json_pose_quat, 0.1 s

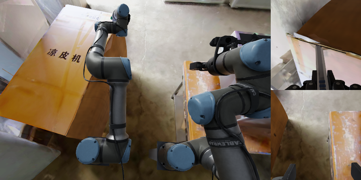R 376 -286 521, 47 -2 -88, -1 -100 1, 88. L 1010 241 230, 57 36 -74, -82 22 -52, 20. Camera 10 6 1052, 41 1 -91, 7 -100 2
{"right": {"position": [0.376, -0.286, 0.521], "rotation": [0.008, 0.971, -0.003, 0.240], "gripper": 0.088}, "left": {"position": [1.010, 0.241, 0.230], "rotation": [0.354, -0.622, 0.696, -0.060], "gripper": 0.020}}

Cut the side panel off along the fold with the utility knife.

{"left": {"position": [0.986, 0.246, 0.236], "rotation": [0.348, -0.622, 0.699, -0.054], "gripper": 0.000}}
